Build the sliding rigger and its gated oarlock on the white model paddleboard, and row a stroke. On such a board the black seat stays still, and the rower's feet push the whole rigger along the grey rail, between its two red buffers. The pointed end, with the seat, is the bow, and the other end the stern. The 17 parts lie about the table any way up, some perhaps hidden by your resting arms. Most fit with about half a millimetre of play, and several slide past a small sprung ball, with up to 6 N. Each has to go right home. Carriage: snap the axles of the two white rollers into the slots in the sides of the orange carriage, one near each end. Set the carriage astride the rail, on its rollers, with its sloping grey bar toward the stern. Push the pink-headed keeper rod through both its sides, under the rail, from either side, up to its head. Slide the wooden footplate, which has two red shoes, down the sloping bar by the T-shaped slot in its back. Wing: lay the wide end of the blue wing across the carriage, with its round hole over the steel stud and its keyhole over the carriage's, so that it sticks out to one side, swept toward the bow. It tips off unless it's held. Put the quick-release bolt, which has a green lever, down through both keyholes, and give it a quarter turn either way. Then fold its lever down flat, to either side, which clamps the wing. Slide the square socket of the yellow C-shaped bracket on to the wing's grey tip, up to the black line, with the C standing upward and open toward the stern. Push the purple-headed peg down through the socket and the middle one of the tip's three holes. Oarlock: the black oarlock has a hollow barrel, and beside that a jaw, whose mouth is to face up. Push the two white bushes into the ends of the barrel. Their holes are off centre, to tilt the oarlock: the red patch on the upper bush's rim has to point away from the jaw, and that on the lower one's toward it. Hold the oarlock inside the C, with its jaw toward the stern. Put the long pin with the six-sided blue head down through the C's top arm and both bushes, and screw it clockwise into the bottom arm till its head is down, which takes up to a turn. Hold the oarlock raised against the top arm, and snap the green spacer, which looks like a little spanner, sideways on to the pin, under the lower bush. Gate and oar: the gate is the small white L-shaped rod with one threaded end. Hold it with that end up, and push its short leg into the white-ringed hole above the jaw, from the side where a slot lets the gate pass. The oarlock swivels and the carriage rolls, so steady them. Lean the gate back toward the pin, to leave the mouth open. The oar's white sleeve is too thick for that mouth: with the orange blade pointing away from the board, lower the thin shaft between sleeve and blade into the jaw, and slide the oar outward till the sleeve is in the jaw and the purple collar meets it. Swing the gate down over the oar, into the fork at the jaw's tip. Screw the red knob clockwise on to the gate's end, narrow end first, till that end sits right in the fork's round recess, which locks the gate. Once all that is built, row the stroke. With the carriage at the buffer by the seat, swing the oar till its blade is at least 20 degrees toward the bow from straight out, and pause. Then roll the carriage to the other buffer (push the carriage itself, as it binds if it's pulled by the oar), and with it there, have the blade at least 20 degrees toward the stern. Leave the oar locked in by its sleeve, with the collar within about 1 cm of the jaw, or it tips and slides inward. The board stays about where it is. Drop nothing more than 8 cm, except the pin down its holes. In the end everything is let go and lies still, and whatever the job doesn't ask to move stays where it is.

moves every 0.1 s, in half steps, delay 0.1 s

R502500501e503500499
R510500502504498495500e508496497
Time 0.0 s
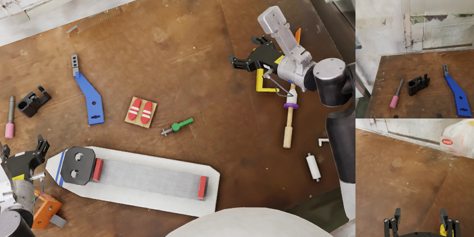C574 R543711358446560559574499567070e604698248 L416708296474558577595501531069e444696173

R520500504510496491500e515494489
R529498503513494488500e524490484
R535498499517492483500e530486479
R540498496521490478500e537480476
R540498492523486475500e543476474
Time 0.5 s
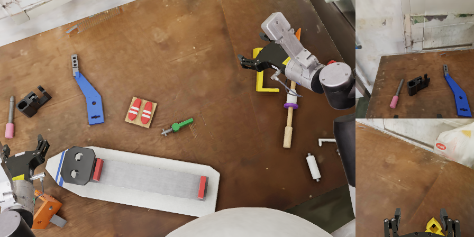C574 R549710359450558564569483570070e609696245 L416708296474558577595501531069e444696173

R542498486524480471500e545470473
R538498481524474466500e547466473
R534502473524470462500e551460475
R527504463522464459500e551454475
R520512454519458456500e553450476
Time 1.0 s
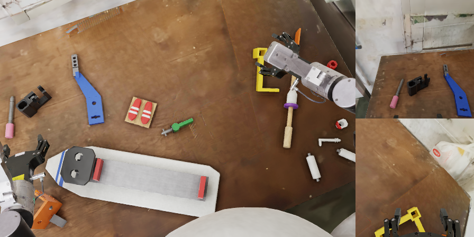C574 R558709354451556566542448575070e620687239 L416708296474558577595501531069e444696173

R515518446518454453500e551444479
R515526435517448453500e549440480
R514534426511444451500e545438483
R517540419507442449500e542436491
R519544413505438450500e539436494
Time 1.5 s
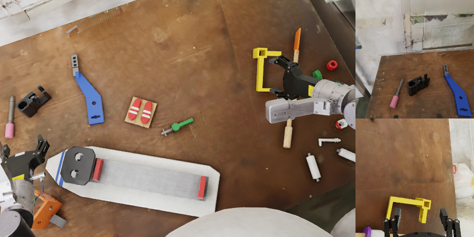C574 R562715337449570550472432567070e633672234 L416708296474558577595501531069e444696173

R528548408500438451500e535436499
R535548406498438452500e531436504
R541546407495438453500e527438508
R548544411492440454500e523442513
R554538418492442456500e519448516
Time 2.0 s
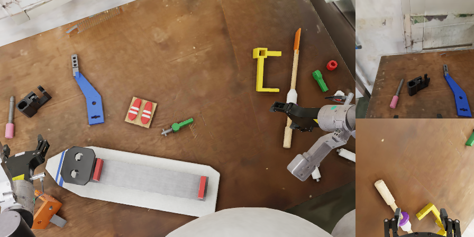C574 R570726315462589525420455538070e640658234 L416708296474558577595501531069e444696173

R557530426490444460500e515452517
R557522432491448464500e513456516
R554516444492454467500e509460514
R551512451490460470500e507468516
R543508461492466476500e505474515
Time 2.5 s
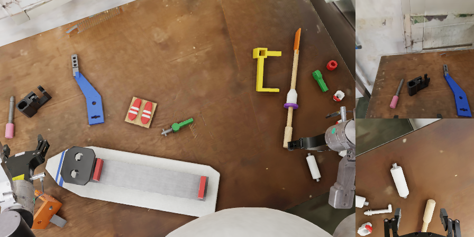C574 R586733297490599504401490493070e643646239 L416708296474558577595501531069e444696173

R534506473495472481500e504478512
R525502480494480487500e503484510
R515500489497488492500e502490507
R506500496e501496503
hold
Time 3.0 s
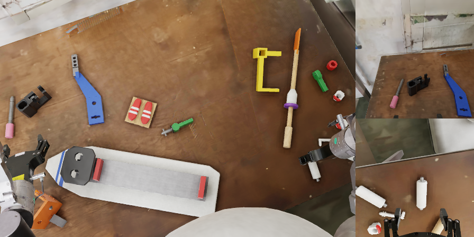C574 R591734293500600500402500478070e644643241 L416708296474558577595501531069e444696173

hold
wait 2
R497510501500500500464
R495520502500500500464
R495526502500500500476
R495526502502500501494
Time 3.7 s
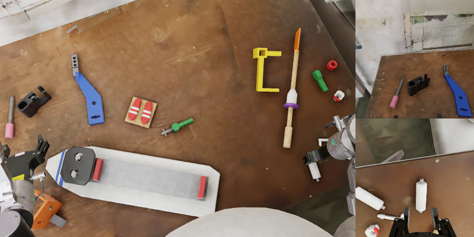C574 R591736293500600500403500477038e644643242 L416708296474558577595501531069e444696173

R497518503e497516503
R499514502e497516501
R501514503
R499514502
R499510502
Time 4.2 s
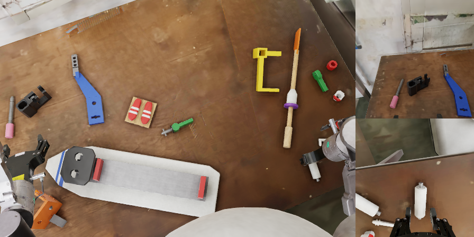C574 R590741293500600500403500477035e644645244 L416708296474558577595501531069e444696173

R501510503
R501512503
R501508503
R501504503500500500487
R501504503500500500487
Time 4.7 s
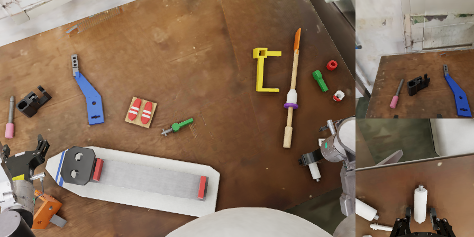C574 R590743293500600500403500477030e644645245 L416708296474558577595501531069e444696173

R500504500500502500470
R499502502500502500476
R501502503500500500481
R502502501500500500481
R502502501500502500481
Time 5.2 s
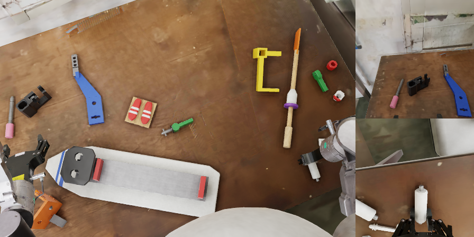C574 R590743293500600500403500477019e644645245 L416708296474558577595501531069e444696173

hold
R502488501
R502474501
R496464500
R490462498499504504490
R465476495496512511490
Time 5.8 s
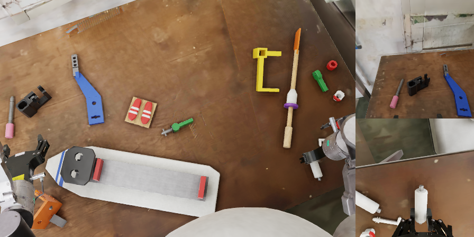C574 R589738293500600500402500478019e644645244 L416708296474558577595501531069e444696173

R445492493493520517490
R432502493492520520490
R430506492491520522490
R452506496494516515490
R452506496494516515490
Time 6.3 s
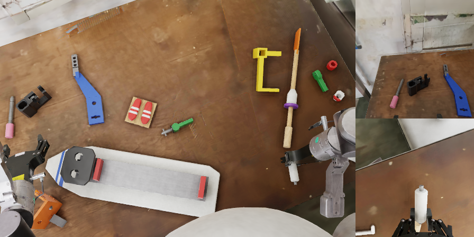C574 R573737290482598494402482496019e643646248 L416708296474558577595501531069e444696173

R436506492492520520490
R453506494494516515490
R452506496494516515490
R436508494492520520490
R452506496494514515490
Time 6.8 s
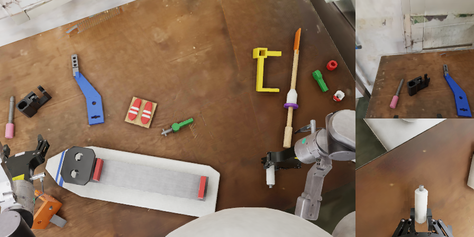C574 R558738288464593492407466515019e643647252 L416708296474558577595501531069e444696173

R452506496494516515490
R438506495492522520490e493520512
R453506494494514515490e495520507
R451494500495514513490
R435486500492516514490
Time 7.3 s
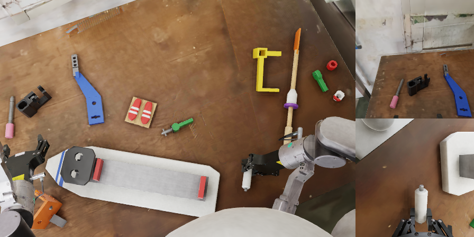C574 R545739286451587492416455531019e641650257 L416708296474558577595501531069e444696173

R454486501496508511490
R460458510497500503490
R451430511494498498490
R443406520500492496490
R444398523500490494490
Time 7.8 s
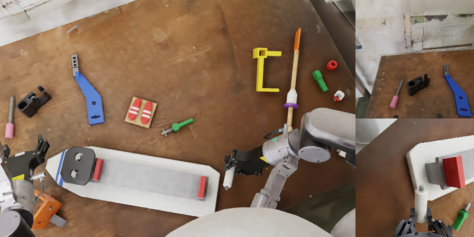C574 R533727285450586486417458536019e636654267 L416708296474558577595501531069e444696173

R441394530501490496490
R436390533501490498490
R432388531501490498490
R430386530500490500490e431468610
R437388533501490496490
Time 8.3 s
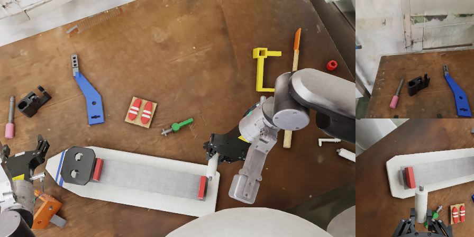C574 R521705288458588478411465530019e625660282 L416708296474558577595501531069e444696173

R443386536503492493490e435380604
R440376537501492492490e428354594
R436366537501490492490e419336580
R431370539502492490490e412330564
R429376539504492489490e408330543
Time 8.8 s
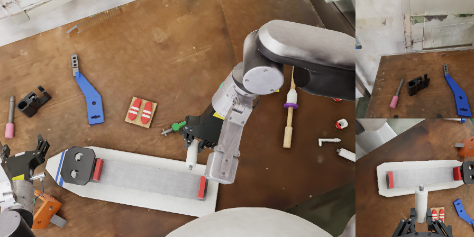C574 R509684290465588469407471524020e610639302 L416708296474558577595501531069e444696173

R431436529511496487490e407374530
R436502516518498488490
R465522497508498490490
R471532493507498492490
R466548493510500491490e448472505
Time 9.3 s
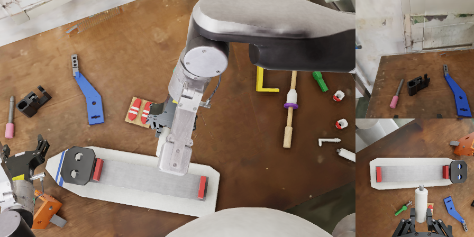C574 R495678294475594476404480520020e590617309 L416708296474558577595501531069e444696173

R463560485508500490490e438470505
R478534496507500494490
R476536495507500494490
R465550495510500491490
R463562485511498489490e422488501
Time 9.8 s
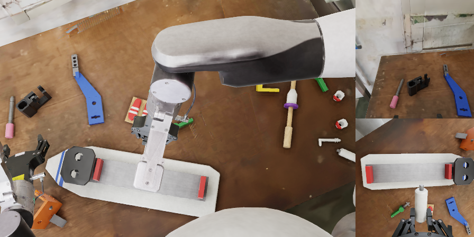C574 R488690291483597482403486518020e578614310 L416708296474558577595501531069e444696173

R476540490507500494490e448480495
R478536496507500492490
R465548497510500491490
R460562486511500489490
R477540489505500493490
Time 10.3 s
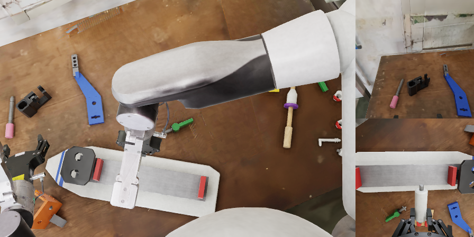C574 R480703289491599491402492518020e561613310 L416708296474558577595501531069e444696173

R477540489505498493490
R466552493509500493490e431510484
R465558486508500490490e424514481
R477538493507500492490
R481534493504500495490
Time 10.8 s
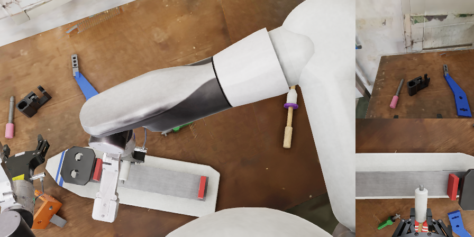C574 R474714287497600496401498517020e547617307 L416708296474558577595501531069e444696173

R483534495504500495490
R485532494
R487524495503500497490
R488520497
R488516497
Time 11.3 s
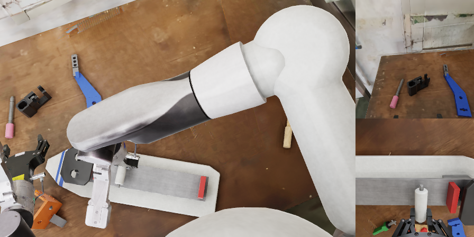C574 R470721286501600499401501517020e540620304 L416708296474558577595501531069e444696173

R494516500503500499490
R496514500
R496514499
R496514500
R496512500
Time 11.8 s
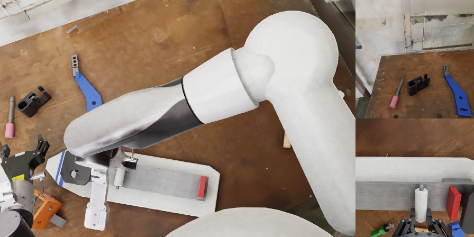C574 R470724286501600500401501516020e537622304 L416708296474558577595501531069e444696173

R496506500
R496502500
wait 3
R497504501
R500506500501500498490
R502506501500500496490
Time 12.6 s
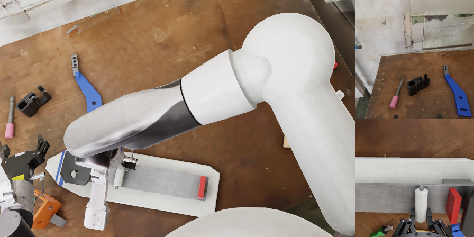C574 R469725286501600500401501517020e537623303 L416708296474558577595501531069e444696173

R502506501
R502506501
R501506498
hold
hold
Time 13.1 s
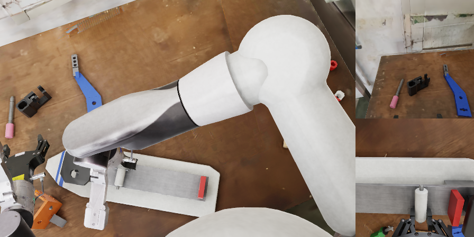C574 R469726286503600500401503517020e536623303 L416708296474558577595501531069e444696173

R500502500501500498509
hold
hold
hold
hold
R503502499500500500514
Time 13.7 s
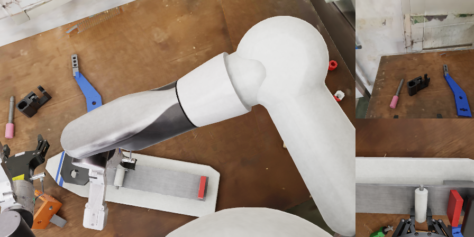C574 R469726286504600501401503517020e535624303 L416708296474558577595501531069e444696173

hold
R500498500500500500496
R499498502500500500490
R499498502500500500493
hold
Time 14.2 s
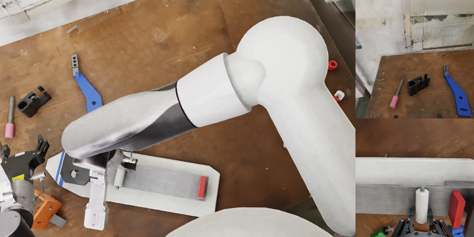C574 R470727286504600501401504517022e535624303 L416708296474558577595501531069e444696173

hold
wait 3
R498498499499500502510
R498498499499500502510
R500500500500500500507
hold
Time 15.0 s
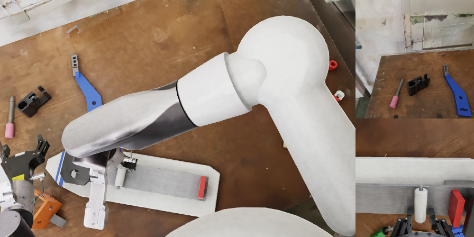C574 R470727286504600500401504517031e536623303 L416708296474558577595501531069e444696173

hold
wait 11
R498488499
R498478499
R496468499
R498464499
